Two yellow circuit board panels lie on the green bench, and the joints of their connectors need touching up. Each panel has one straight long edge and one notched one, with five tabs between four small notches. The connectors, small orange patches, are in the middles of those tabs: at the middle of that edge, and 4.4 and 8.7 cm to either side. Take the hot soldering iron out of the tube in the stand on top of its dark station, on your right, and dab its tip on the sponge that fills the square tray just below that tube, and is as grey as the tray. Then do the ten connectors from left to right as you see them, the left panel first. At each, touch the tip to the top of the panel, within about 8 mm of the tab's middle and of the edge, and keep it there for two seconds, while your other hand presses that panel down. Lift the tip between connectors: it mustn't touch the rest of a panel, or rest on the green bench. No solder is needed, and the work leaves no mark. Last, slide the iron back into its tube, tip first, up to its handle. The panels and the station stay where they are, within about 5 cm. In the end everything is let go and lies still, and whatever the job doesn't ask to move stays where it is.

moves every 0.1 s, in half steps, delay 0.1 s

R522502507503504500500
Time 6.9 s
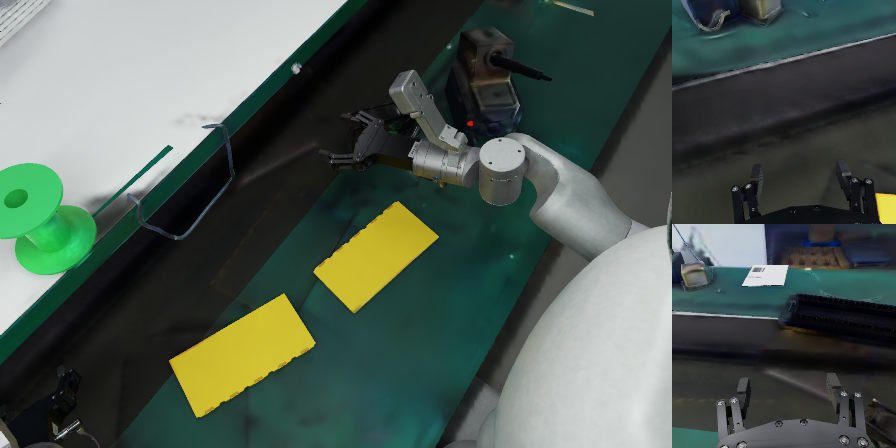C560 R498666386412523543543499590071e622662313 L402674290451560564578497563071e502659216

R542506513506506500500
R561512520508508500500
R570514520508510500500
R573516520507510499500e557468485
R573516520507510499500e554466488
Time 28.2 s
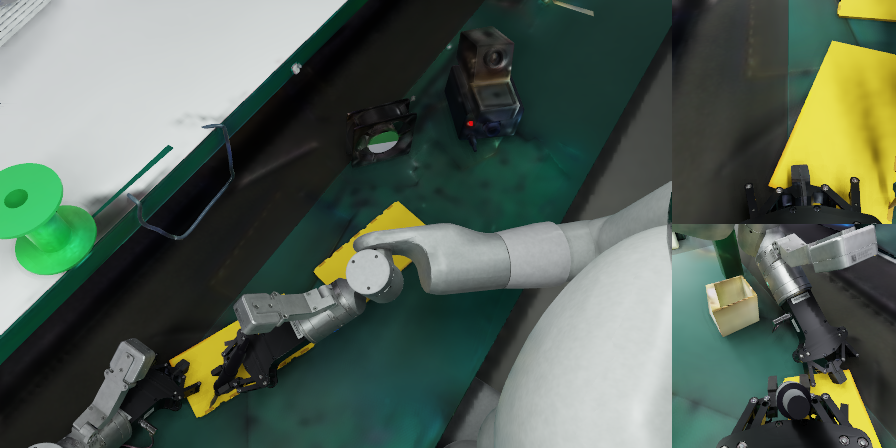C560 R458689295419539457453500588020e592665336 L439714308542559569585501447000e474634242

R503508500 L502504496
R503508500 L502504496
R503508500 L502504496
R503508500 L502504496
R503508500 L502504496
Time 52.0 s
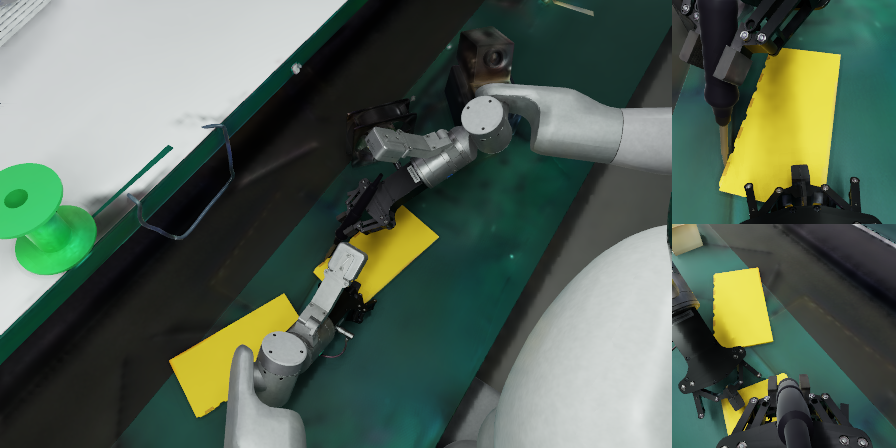C560 R502686356421550465459500591020e632641360 L508710341542559569585501447000e487649219

R500510503 L500516500
R500512503 L500516500
R501512501 L500518500
R501508501 L500512500
L501508499
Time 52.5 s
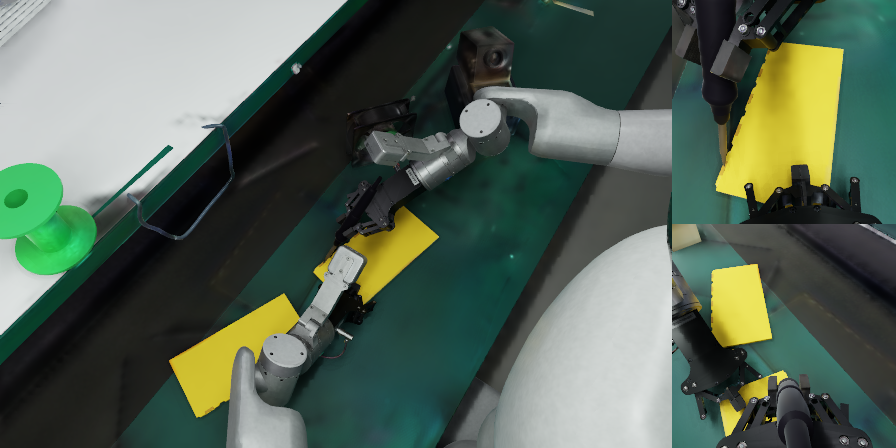C560 R502687356421551465459500591020e632642360 L508713341542559569585501447000e487650220

L500508500
L500508500
L500506497
L500506497
L500506497
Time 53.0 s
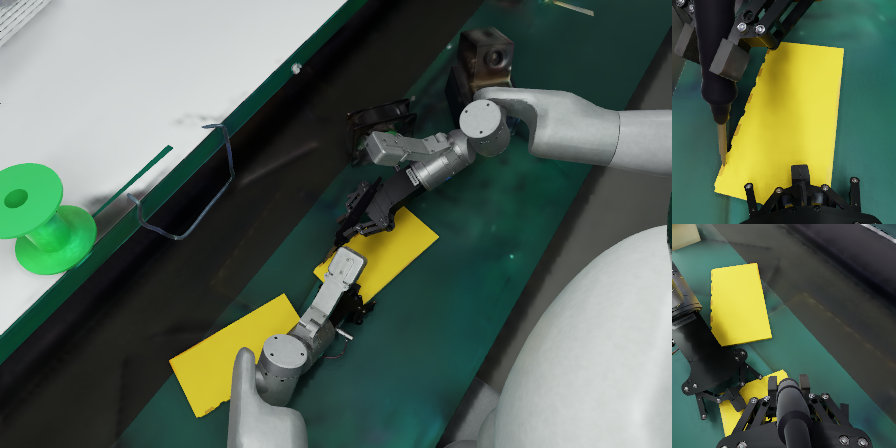C560 R502688356421551465459500591020e632642360 L509714341542559569585501447000e488650221

L500506497
L500506497
L500506497
L500506497
R500500500 L500506497
R497502500500502500490 L500506497
R501508501 L500506497
R504512502 L500506497
R507514502 L500506497
R507512502 L500506497
R504510502 L500506497
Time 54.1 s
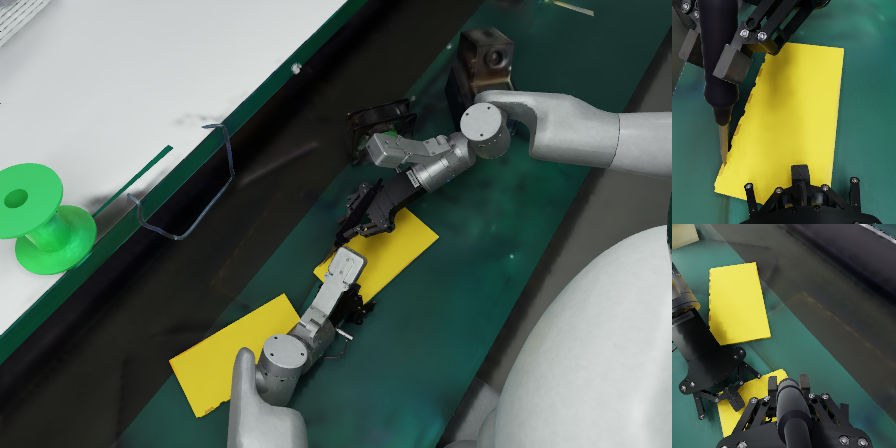C560 R502689356421550465460499591020e632642360 L509714341542559569585501447000e488650221

R504510502 L500506497
R504510502 L500506497
R504510502 L500506497
R504510502 L500506497
R504510502 L500506497
R504510502 L500506497
R504510502 L500506497
R504510502 L500506497
R504508502 L500506497
R504508502 L500506497
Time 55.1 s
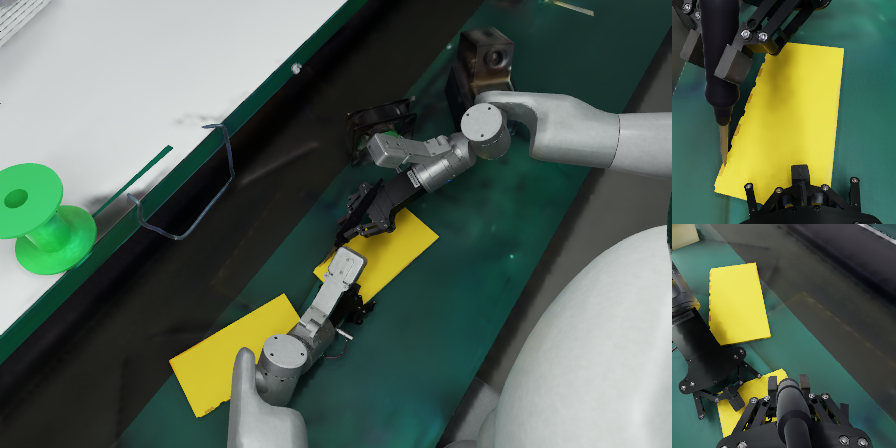C560 R503689356420550465460499591020e632642360 L509714341542559569585501447000e488650221

R504510502 L500506497
R504510502 L500506497
R504510502 L500506497
R504508502 L500506497
R504508502 L500506497
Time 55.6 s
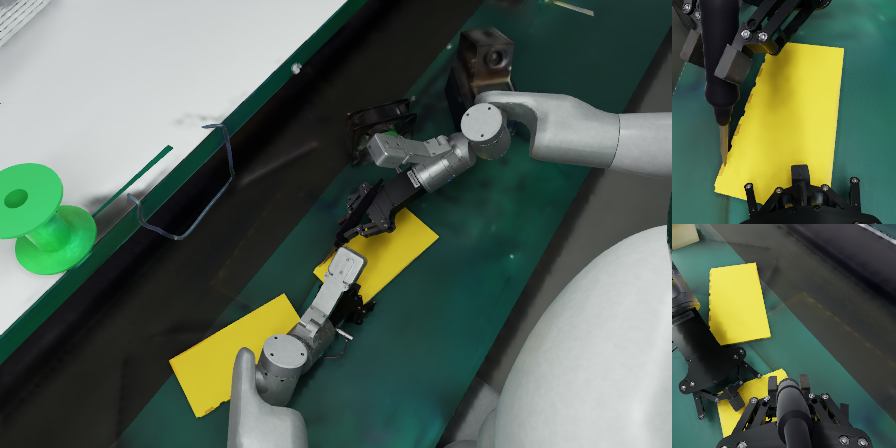C560 R503689356420550465460499591020e632642360 L509714341542559569585501447000e488650221

R504510502 L500506497
R504510502 L500506497
R504508502 L500506497
R504508502 L500506497
R504510502 L500506497
